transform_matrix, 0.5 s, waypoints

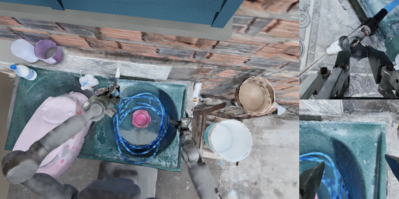R 535 -324 135, 77 22 -60, 28 -96 1, 88. L 637 87 237, 60 -8 -80, -64 55 -54, 24. Camera 418 -153 1349, 14 1 -99, 12 -99 0
right matrix: 0.570 0.283 0.771 0.535 0.174 -0.959 0.223 -0.324 0.803 0.007 -0.596 0.135; gripper: 0.088
left matrix: -0.484 -0.639 0.598 0.637 -0.830 0.552 -0.081 0.087 -0.279 -0.535 -0.797 0.237; gripper: 0.024

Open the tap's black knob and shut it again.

left matrix: 0.041 -0.802 0.596 0.637 -0.991 -0.110 -0.080 0.089 0.129 -0.587 -0.799 0.238; gripper: 0.000
